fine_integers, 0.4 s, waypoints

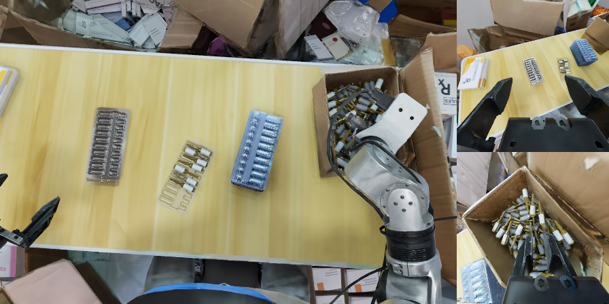R 306 -238 109, 56 -28 -78, -56 -82 -10, 14. L 166 281 207, 75 -32 -58, -37 -93 4, 82. Camera 113 -3 753, 22 1 -98, 4 -100 0
30602,-23817,10914,27278,-8892,10035,1420,16630,28078,20728,25830,-4675,13126,8151

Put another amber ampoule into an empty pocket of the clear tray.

30959,-24426,10858,27077,-9161,10074,1418,16587,28020,20750,25855,-4721,13142,8204
